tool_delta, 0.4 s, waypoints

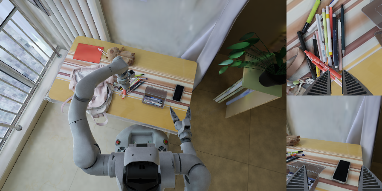R 264 1079 286, 0 38 93, 100 -1 1, 119. L -129 1207 476, 0 100 -1, 66 -1 -75, 27. Camera 1277, 1 94 33, 100 -1 0

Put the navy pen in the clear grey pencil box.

L520503520501502498496
